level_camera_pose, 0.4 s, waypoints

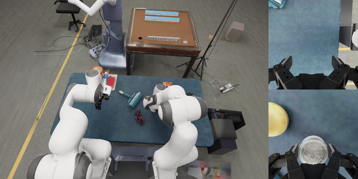R 205 1184 619, -1 100 1, 45 1 -89, 58. L -222 946 526, -1 100 -2, -9 -2 -100, 85. Camera 1255, 2 82 57, 100 -2 0
R551796405499600501545501411058 L444737382499600498491498400085

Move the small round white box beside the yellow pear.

R538807413499600500546500411018
